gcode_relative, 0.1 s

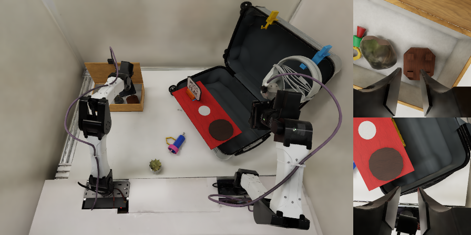R 193 -316 307, 71 2 -71, 3 -100 0, 29. L 502 255 80, 51 22 -83, 38 -92 -1, 30. Camera -180 5 950, 52 -2 -86, -2 -100 2

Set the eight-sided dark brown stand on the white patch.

T1 G91 G1 X0.0 Y0.0 Z0.0 A0.0 B0.0 C0.0 S30.2
T2 G91 G1 X0.9 Y0.7 Z-3.1 A0.0 B0.0 C0.0 S30.1
